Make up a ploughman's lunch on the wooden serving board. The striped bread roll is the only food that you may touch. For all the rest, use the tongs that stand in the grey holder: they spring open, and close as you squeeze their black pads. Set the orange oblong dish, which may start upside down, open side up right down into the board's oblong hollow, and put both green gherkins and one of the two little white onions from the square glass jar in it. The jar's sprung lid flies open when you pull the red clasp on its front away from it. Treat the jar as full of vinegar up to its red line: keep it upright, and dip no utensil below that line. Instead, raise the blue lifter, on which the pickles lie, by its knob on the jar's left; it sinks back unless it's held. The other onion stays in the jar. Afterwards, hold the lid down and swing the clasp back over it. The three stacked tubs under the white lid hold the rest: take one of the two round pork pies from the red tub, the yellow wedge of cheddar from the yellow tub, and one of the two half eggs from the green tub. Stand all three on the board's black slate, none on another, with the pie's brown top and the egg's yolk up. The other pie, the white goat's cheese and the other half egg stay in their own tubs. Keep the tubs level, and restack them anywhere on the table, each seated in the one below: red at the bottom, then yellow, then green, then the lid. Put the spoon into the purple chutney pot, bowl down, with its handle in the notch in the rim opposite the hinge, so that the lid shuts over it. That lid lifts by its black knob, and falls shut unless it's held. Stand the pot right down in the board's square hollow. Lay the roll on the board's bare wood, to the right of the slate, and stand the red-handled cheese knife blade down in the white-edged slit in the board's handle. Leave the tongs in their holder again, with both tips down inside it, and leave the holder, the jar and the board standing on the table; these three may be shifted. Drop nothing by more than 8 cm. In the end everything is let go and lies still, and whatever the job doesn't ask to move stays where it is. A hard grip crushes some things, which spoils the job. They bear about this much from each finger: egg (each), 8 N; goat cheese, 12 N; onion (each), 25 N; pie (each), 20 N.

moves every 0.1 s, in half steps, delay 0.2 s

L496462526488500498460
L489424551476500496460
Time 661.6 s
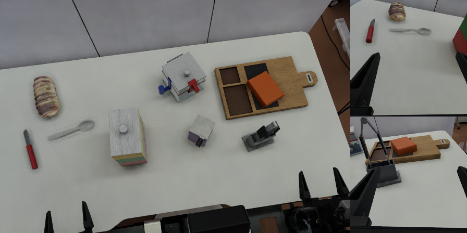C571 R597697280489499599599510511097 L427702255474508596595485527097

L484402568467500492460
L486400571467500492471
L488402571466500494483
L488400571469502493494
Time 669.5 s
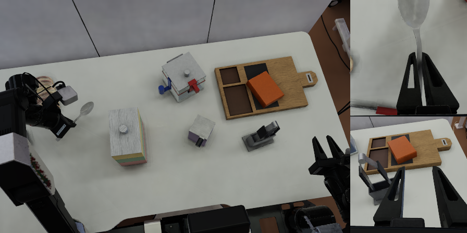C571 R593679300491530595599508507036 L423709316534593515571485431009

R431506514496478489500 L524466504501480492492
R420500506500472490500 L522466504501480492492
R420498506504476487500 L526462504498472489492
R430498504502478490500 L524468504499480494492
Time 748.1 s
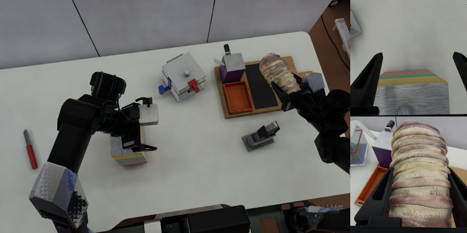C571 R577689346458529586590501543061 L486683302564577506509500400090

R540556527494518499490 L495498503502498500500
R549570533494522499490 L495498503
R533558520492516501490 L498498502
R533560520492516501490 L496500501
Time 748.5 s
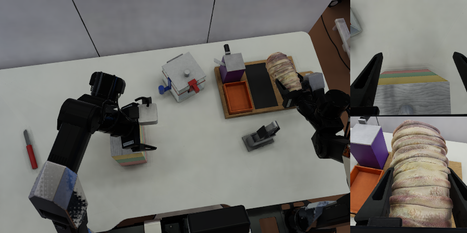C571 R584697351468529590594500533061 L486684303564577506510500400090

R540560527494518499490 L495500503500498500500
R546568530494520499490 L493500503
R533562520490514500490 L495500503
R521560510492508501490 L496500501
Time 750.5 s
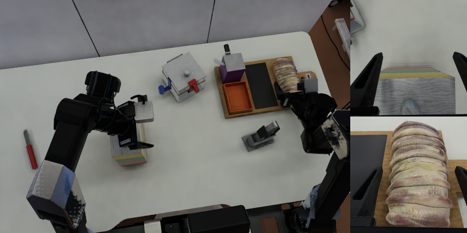C571 R596720359486532594599500515092 L483684304563577508513500401090

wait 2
L498500502
L495502503
R502478488 L495502505500498500500
R504456476 L495504505
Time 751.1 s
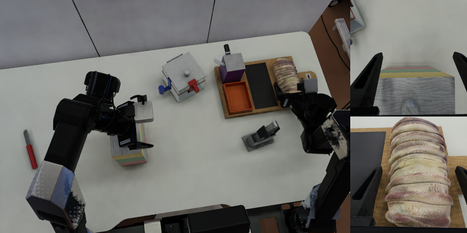C571 R596721359486533593599501515093 L483684304563577508513500401090

R505432470 L495504503500498500500
R505422470506498499500 L495504503
R503442480508498499500 L472486497498484502500
R503464492508500499500 L448470493493470505500
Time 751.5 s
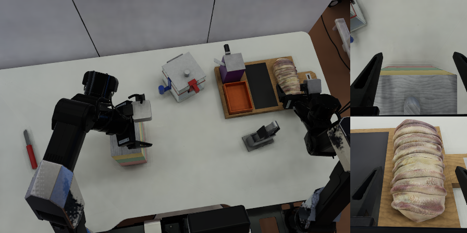C571 R596716355486536592599502514093 L482685305563577509514500401090

R502486498 L451468492497474504500
L451468490497476504500
L441470488493468505500
L453476492495476503500
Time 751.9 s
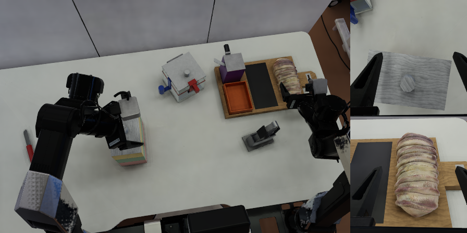C571 R596710353486533593599501515093 L474680304560579516530497405090

L449480489497474504460
L437488487493466505460
L423494485491460507463
L424500483491460505483
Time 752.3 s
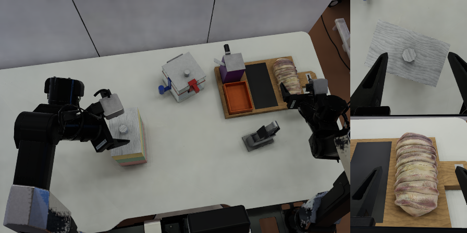C571 R597710353486533593599501514093 L464676302554581524548494413067

L426516483489460504494
L426526483489460506500
L453520490493476505500
L455524490495476503500
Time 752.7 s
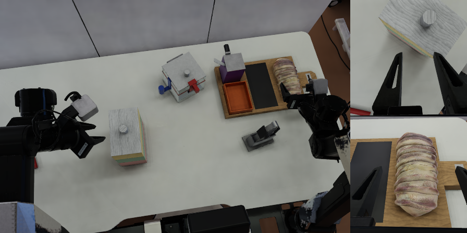C571 R597710353486533593599501515093 L449678299543585532571490430041

L445532489493470503500
L451528488493474503500
L451528488493474503500
L443534488493470505500
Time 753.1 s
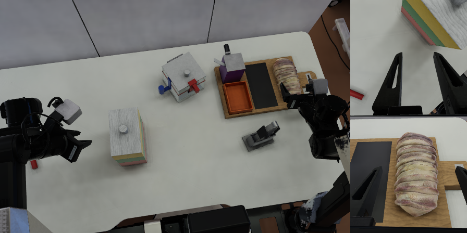C571 R596710353486533593599501515093 L439683297535587535583489445041

L451530488493474505500
L453530488493474503500
L445534489493470503500
L451530488493476503500
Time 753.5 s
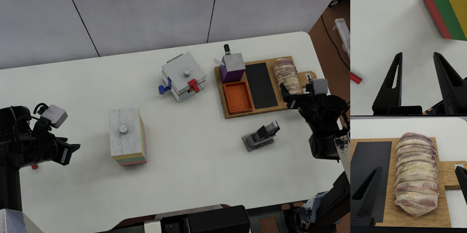C571 R596710353486533593599501515093 L430688295526589537591490461041

L451532488493474505500
L443534488493468505500
L453528490493476503500
L451530488493476503500
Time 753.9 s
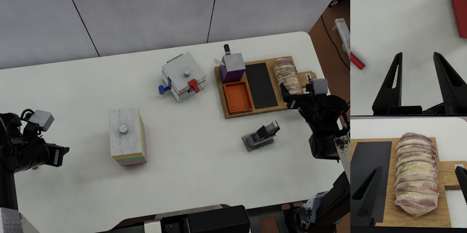C571 R596710353486533593599501515093 L420694293516591537597491479041

L443538488491470505500
L453534488491474503500
L453534490492474501500
L443538488491470503500
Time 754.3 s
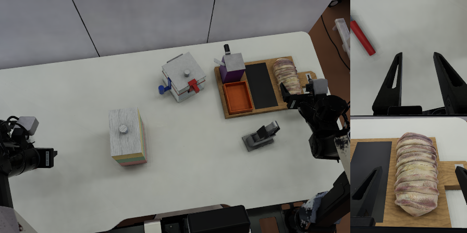C571 R596710353486533593599501515093 L410699291507593536600493498041

L451534490491474503500
L453536490491474503500
L451534490493474503500
L451534490491476503500
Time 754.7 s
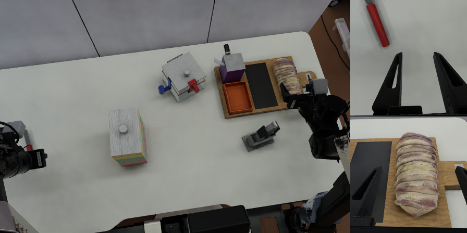C571 R596710353486533593599501515093 L401705289499595532598495517041

L465534492494482501500
L474532496496486501500
L481530495496490499500
L484524497496492499500
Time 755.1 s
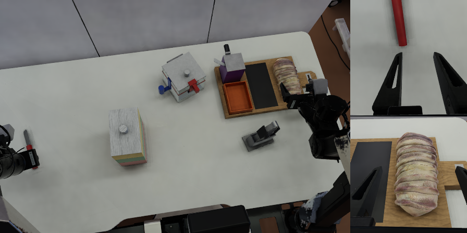C571 R596710353486533593599501515093 L393710287492596528595498532041

L486522498496494499500
L488518498496494499500
L490518498498494500500
L490518498498494502500
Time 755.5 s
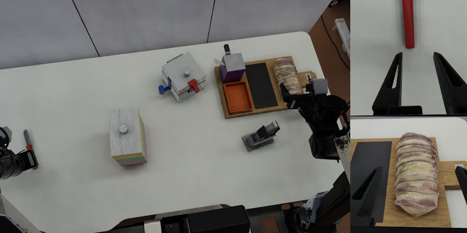C571 R596710353486533593599501515093 L390714287491596526593499537041

L490518496
L492514499
L496508499
L498504500
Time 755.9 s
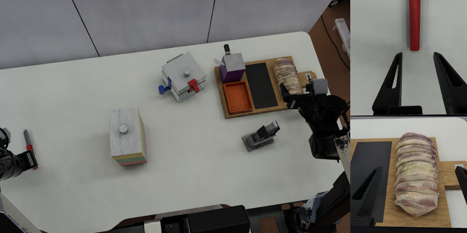C571 R596710353486533593599501515093 L388716286489596525592500540041

L500504500
L500504500
L500504500
hold
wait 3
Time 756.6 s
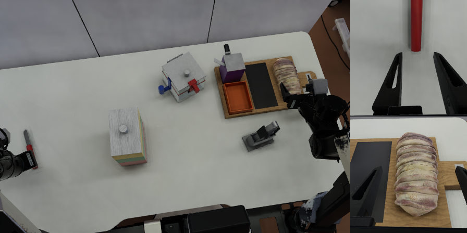C571 R596710353486533593599501515093 L388717286489596525592500540041

hold
L502526500500498500500
L502550498
L505564497
L504560499
L504538499
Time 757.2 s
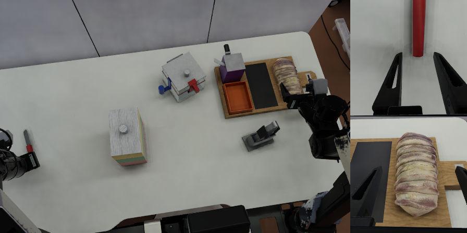C571 R596710353486533593599501515093 L387723286488596525591500540041

L504520499
L502510502
L502506502500498500460
L502504500498498500460
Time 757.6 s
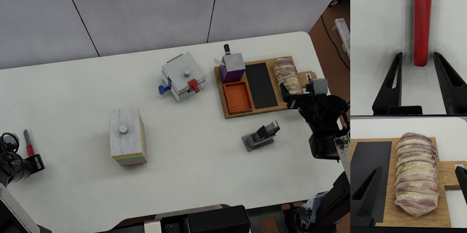C571 R596710353486533593599501515093 L387730286489596525591500541041

L502500502500500500474
L502500502500500498485
L502500500500500498485
L502500500500500500485
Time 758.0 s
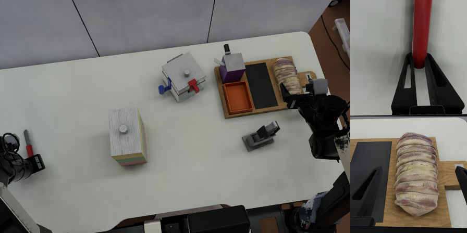C571 R596710353486533593599501515093 L387730286488596524591500541016

L502466500
L502430500
L499440504
L494464509506500503490
L500490502
hold
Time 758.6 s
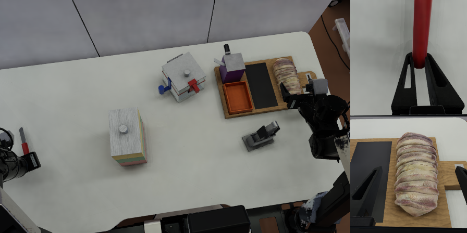C571 R596710353486533593599501515093 L388722286489596524591500541016

hold
L500496502
hold
hold
hold
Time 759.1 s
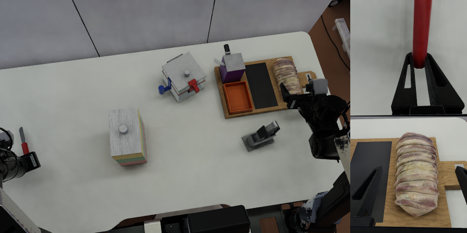C571 R596710353486533593599501515093 L388722286489597524591500541016

hold
R486494498496502510460 L521478508507498497490
R475486494493502517460 L542458515512496492490
R465476494492502521461 L553442521514496490490
R474474498498500514480 L532458516511498496490
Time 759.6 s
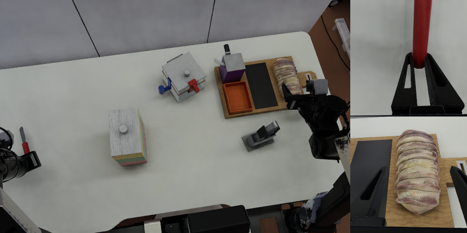C571 R596711352485536592599506513070 L390720287492596525590497543016

R474474498498500514492 L534460516511500496490
R470478495495502519500 L544456518512496490490
R464474496494502521500 L553442523514496488490
R474478498498502512500 L532458516511498496490
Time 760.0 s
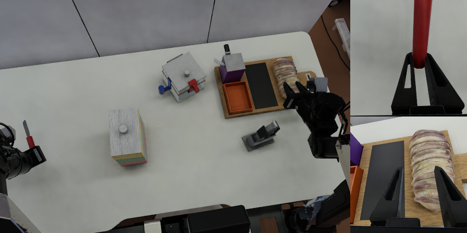C571 R591709351482539591598519511041 L398712290497595532588488546016

R474478498498502514500 L534460514511500496490
R468480495495502519500 L544454516512496492490
R465476494492502521500 L553442521514498490490
R474478498498500514500 L534458514511500496490
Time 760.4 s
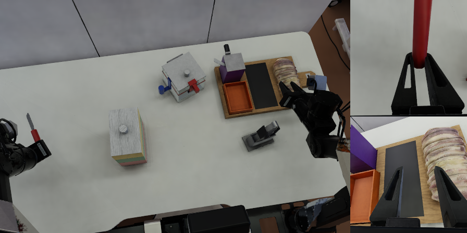C571 R586706350479541589595531508041 L406704293501592538585479547016

R474476498498500514500 L534462514511498494490
R470480495495502519500 L544456516512496490490
R465476494492502521500 L555442522516498491490
R474480498496502513500 L536458514511500496490
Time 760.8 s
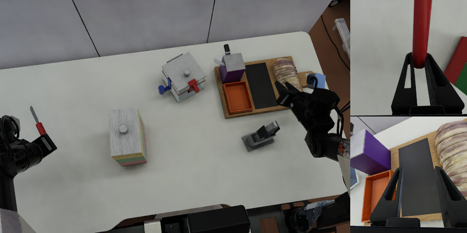C571 R582703349476542587590543504041 L413696296506589545582470548016

R474478498498502514500 L538460513511500494490
R468480495495502519500 L546456516512496490490
R465478494492502521500 L557446522514498488490
R474482498496500513500 L538462515511500494490
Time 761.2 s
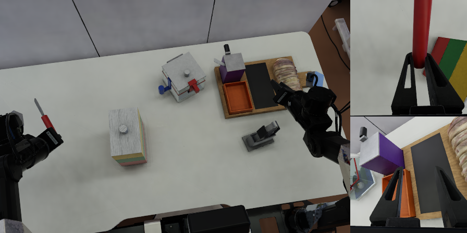C571 R577701348472544586585553500041 L421688299510585552579462548016

R474480498498500514500 L542470515510502490490
R470480495495502519500 L556468518509498483490
R463478492492502523500 L567460524513500482490
R472482495496500513500 L544472518512502492490
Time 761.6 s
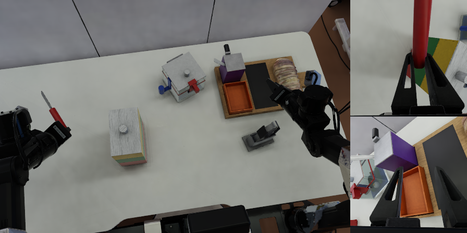C571 R572698347469544584578563496041 L430681302516581557574452548016

R472482495496500513500 L546480518508502487490
R468480495492504521500 L559482522508500479490
R465476494492504523500 L573482527510504477490
R461474493494502523500 L575490527508506477490
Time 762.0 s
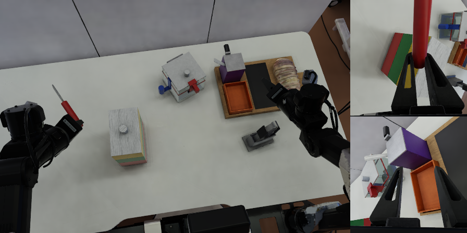C571 R567696346465545582569572491041 L440676306524575562567441546016

R459474491492502525500 L577498525506506475490
R463478492492502523500 L567502524506504477490
R463478492492502521500 L567504524504504476490
R461478491492502523500 L571504524504504474490
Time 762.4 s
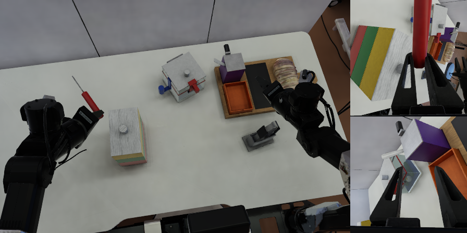C571 R561692344459544580555582483041 L454673311537566566556428541016

R461478491492502523500 L569504524504506476490
R461478491492502523500 L569506522502508476490
R461478491492502525500 L571506524502506474490
R463478494492502521500 L565506523502506478490
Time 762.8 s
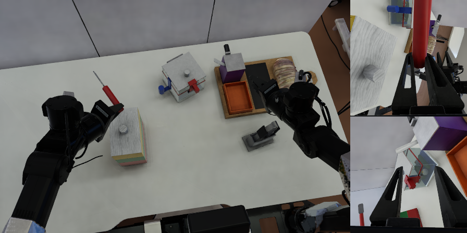C571 R554689343454542578541588476041 L467673316550556567543418537016

R461480491492502523500 L567508522498510477490
R459482491492502525500 L571506524496512475490
R463488492492500521500 L561508523497510479490
R461488493492502521500 L563512521494512479490
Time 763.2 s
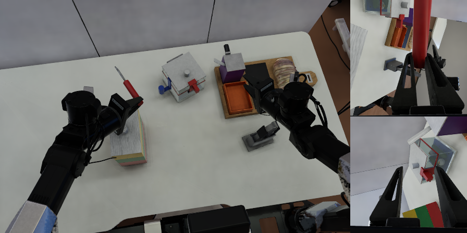C571 R548685341449539577525592469041 L479672320562546564529411536016

R459490493489504527500 L569512522490514476490
R461496493490502521500 L559514520491512482490
R461500493490500521500 L559516522493514483490
R457500493490502525500 L567512526492516478490
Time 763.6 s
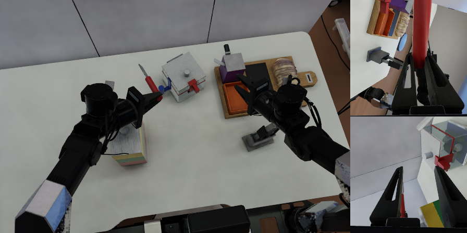C571 R542683340445535576509593463041 L491674324573539556517410539016

R463502492492502521500 L557510522493512483490
R463508492491502519500 L559516522491512482490
R463508492488502520500 L559512520491514480490
R463508492488502520500 L557508520495514483490
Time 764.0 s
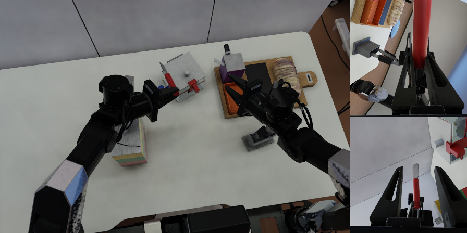C571 R535681339441530575493590458041 L502676328582532547509411544016

R475508494494500511500 L534512514495508491490
R478510500495500507500 L529506511497506491490
R477510504495500507500 L529500509498506489490
R477510506495500507500 L531500509498508489490
